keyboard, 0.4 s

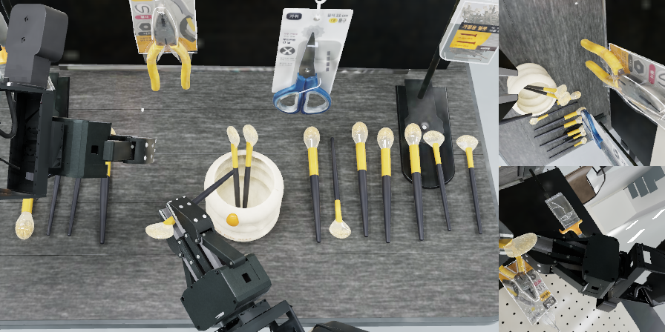R -58 661 289, -53 -18 83, 54 -83 16, 8. L -108 638 357, 55 74 39, 83 -43 -35, 19. Camera 875, 2 88 47, 100 -3 0

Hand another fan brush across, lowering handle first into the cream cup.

R> d40 r20 w16 k22 e6 j15 x8 L> a49 f66 w2 i6 q10 j9 z2
